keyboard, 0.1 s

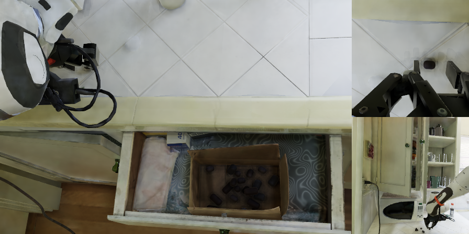R -367 673 352, 0 98 20, -100 -2 7, 43. Camera 711, -25 92 31, 97 26 0

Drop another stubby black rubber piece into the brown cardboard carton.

> s1 x1
